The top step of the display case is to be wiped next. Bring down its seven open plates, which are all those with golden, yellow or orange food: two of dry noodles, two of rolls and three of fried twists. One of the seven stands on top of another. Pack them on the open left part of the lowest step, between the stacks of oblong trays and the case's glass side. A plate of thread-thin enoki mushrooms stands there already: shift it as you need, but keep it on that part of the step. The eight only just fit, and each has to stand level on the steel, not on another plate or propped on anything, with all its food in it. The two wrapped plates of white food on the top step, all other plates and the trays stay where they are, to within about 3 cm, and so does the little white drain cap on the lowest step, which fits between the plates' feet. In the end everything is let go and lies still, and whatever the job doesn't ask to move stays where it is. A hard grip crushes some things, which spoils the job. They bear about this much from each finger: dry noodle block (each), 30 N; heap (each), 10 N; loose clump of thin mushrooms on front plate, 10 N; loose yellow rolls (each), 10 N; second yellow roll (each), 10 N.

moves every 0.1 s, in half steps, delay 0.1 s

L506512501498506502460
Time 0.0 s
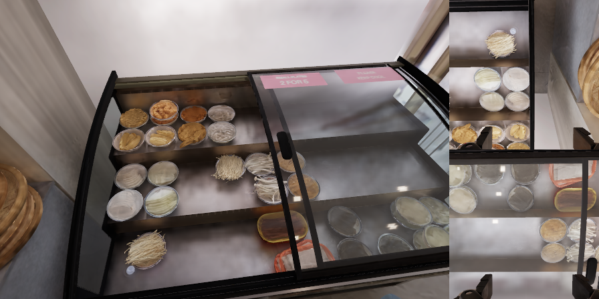C547 R619581328496588547401501490087 L391579301497587549400501492087

L512522504497512504460
L531554509493530507460
L548584516490546511490
L571624523485568516475
L589656528483584520490
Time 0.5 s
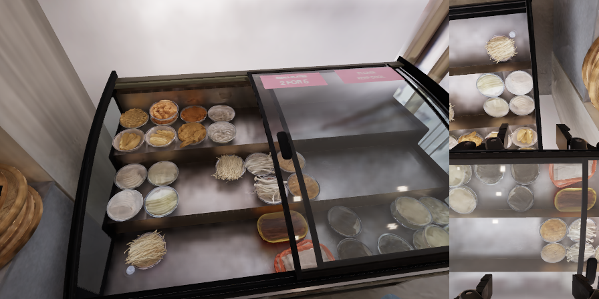C547 R619581328496588547401501490087 L394585302499588547400498502052

L603680530480596523500
L610694531478604525500
L612700532478608527500
L614704532478610527500
L615706530476612527500
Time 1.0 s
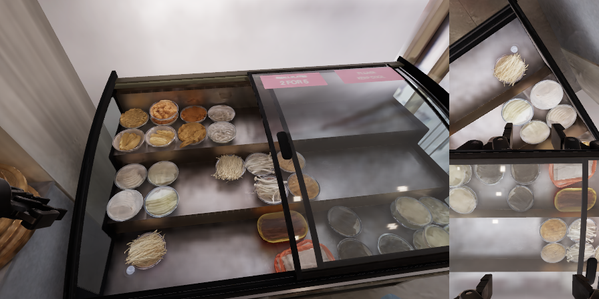C547 R619581328496588547401501490087 L409611307508593535414489550046

L615706530476612527500
L615708530476612527500
L613708530476610527500
L607708529478604525500
L599710526478598523500
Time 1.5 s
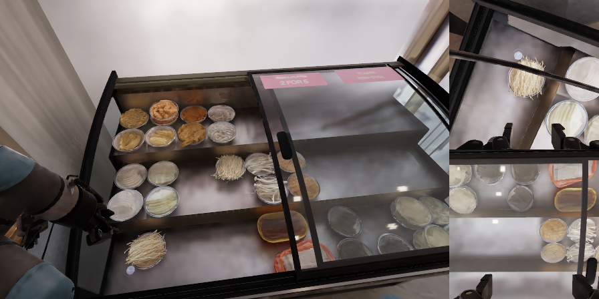C547 R619581328496588547401501490087 L426642312510598517457489590046

L588710522480588521500
L578712520483578520500
L564712516485566516500
L555712513488554512500
L541708508493542509500
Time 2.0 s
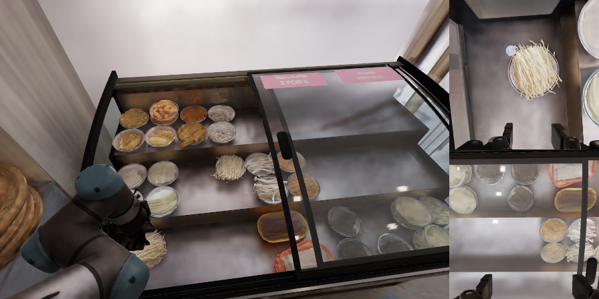C547 R619581328496588547401501490087 L440676316503600503504497600046

L531704507493532507500
L520684503495522505500
L512666502497514504500
L506628499500508502500
L502598498
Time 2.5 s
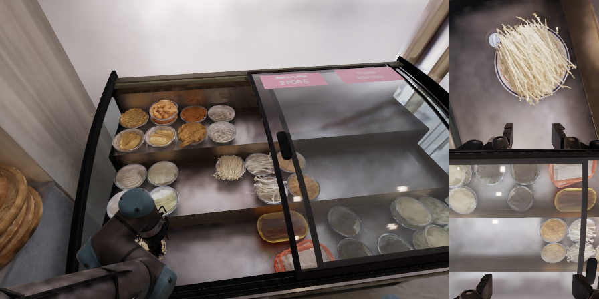C547 R619581328496588547401501490087 L443702317501600500517500599046

L500562498
L500538498
L500520500
L500510500
L500506500
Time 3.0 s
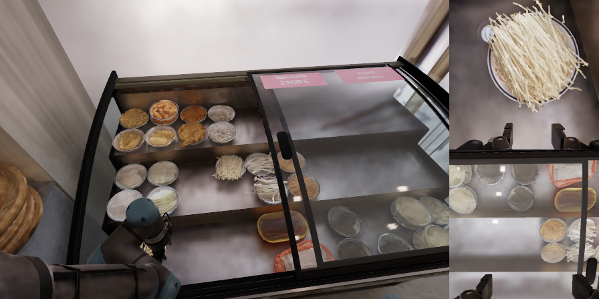C547 R619581328496588547401501490087 L444711317500600500518500598046

hold
hold
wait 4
L500510502
L501522504
L501552506
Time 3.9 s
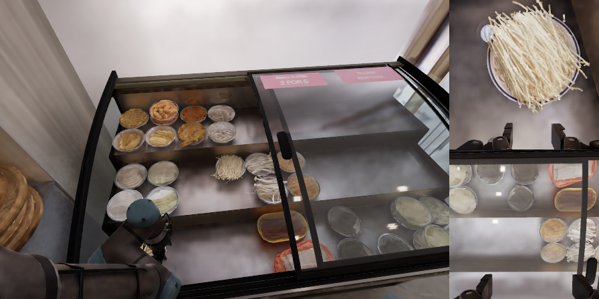C547 R619581328496588547401501490087 L444712317500600500519500598046

L502578510
L498592510500498500500
L494598509
L480576509
L466554509
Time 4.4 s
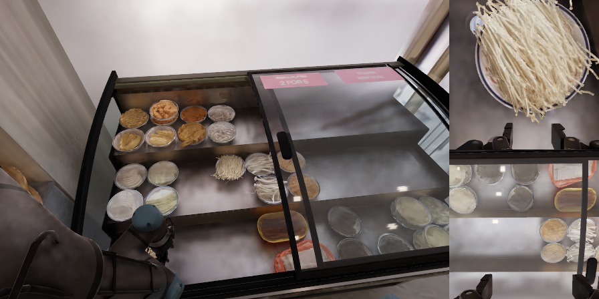C547 R619581328496588547401501490087 L443724318500600500518500598046

L448532512
L433518514
L423508516
L414504517
L410502516
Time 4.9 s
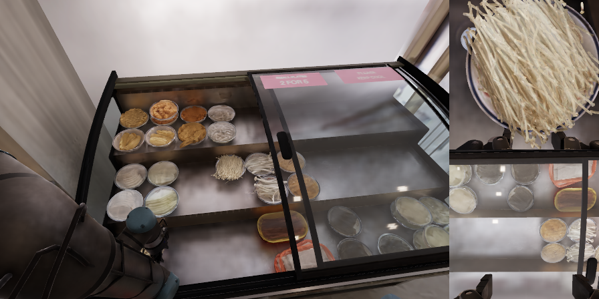C547 R619581328496588547401501490087 L435728320500600500518500598046

L408500516
L421500514
L433500512
L454500509
L471500506
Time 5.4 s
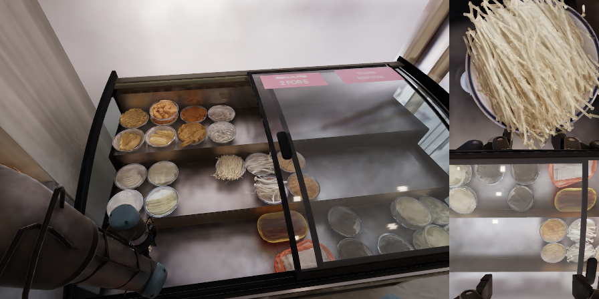C547 R619581328496588547401501490087 L424728322500600500518500598046

L483500503
L491500503
L496500501
hold
hold
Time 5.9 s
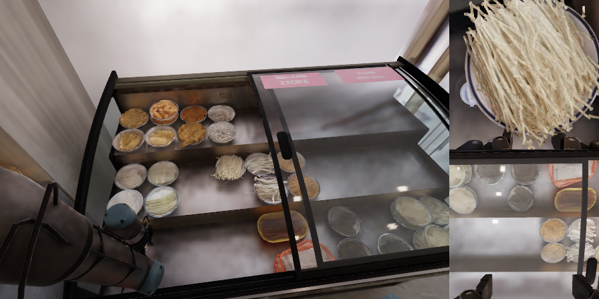C547 R619581328496588547401501490087 L421728323500600500518500598046

hold
hold
L510494498500500500471
L523488496500500500471
L525456494500498500471
L527424494500496500490
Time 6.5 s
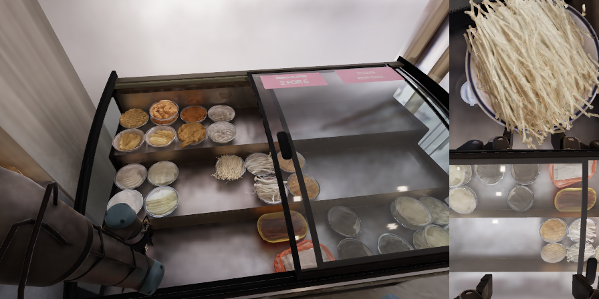C547 R619581328496588547401501490087 L422728322500600500518500598030

L521400495500478500487
L515388496500462500500
L509382497500432500500
L507382497500408500500
L502378498500384500500
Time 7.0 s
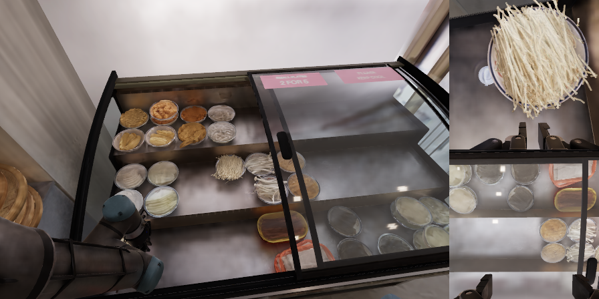C547 R619581328496588547401501490087 L425712322500600500498500600017

L502374498500368500500
L499372504500356498500
L498372512503350496500
L494376527503348494500
L489382543505346493500
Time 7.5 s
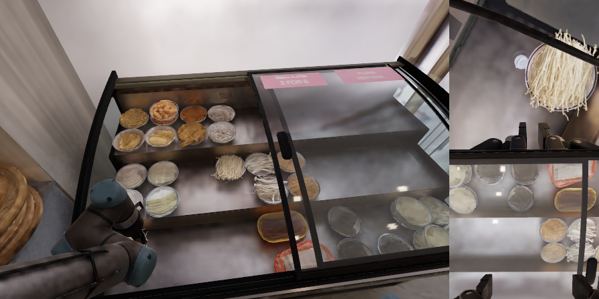C547 R619581328496588547401501490087 L424694323500600500433500574017

L484392562508346489500
L479398580510346485500
L474410601515348482500
L467416618517348480500
L462426640522350477500
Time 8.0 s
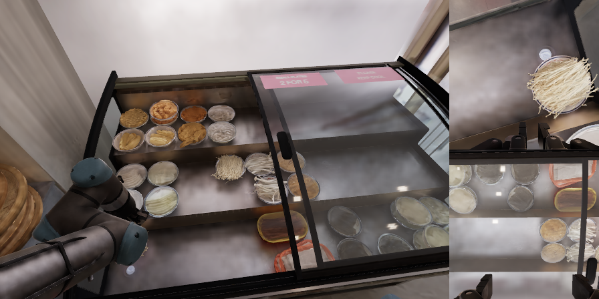C547 R619581328496588547401501490087 L422680332504600506401503511017

L457434657524350475500
L451442670526350474500
L450446678528350474500
L447448682530350474500
L447450684530350474500
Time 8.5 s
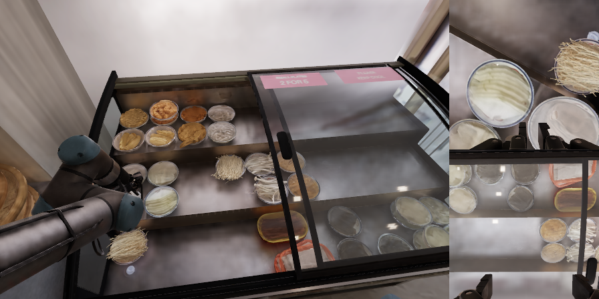C547 R619581328496588547401501490087 L415670358504597524428520433017

L445450686530350474500
L445450686530350474500
L446456680530356476500
L448460674530362476500
L452482654525382480500
